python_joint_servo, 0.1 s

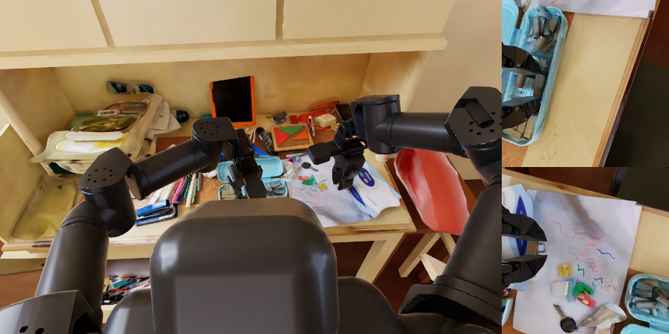R joints 62 -142 -38 -83 -33 10 58, 530 -292 61, 0 0 -100, 96 27 0, 20. L joints -83 14 -91 -63 -20 -21 -73, 537 -4 28, 14 -4 -99, -28 96 -8, 32. Camera -65 -8 803, 68 -1 -74, -4 -100 -3
right.servo_j([1.081, -2.475, -0.657, -1.448, -0.575, 0.174, 1.010])
right.gripper.move(0.020)
left.servo_j([-1.444, 0.241, -1.597, -1.106, -0.349, -0.367, -1.276])
left.gripper.move(0.032)

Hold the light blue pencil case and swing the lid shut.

right.gripper.move(0.000)
left.gripper.move(0.045)
